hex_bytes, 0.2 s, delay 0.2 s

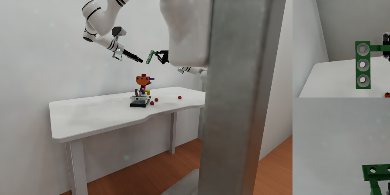R 70 -38 996, -91 -38 13, -40 91 -13, 12. L -47 3 983, 69 40 60, 60 14 -79, 38. Camera 273, 0 24 97, 100 0 0

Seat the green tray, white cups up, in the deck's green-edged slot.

800800800800800800FFF82A7FE89A800800800620
